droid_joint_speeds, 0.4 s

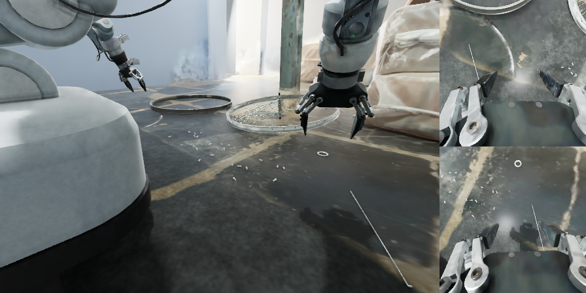R joints -98 24 32 100 40 -31 -19, 341 -420 183, 39 19 -90, 49 -87 3, 85. L joints 106 -44 -52 -106 -76 43 -22, 300 499 185, 43 9 -90, 37 -93 8, 86. Camera -118 -621 338, 59 72 -37, 77 -64 -1

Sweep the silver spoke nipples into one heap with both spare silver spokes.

[0.44, -0.19, -0.41, -0.30, -0.06, 0.00, -0.26, 0.21, 0.09, 0.25, -0.05, 0.24, -0.36, -0.01, -0.04, 0.21]
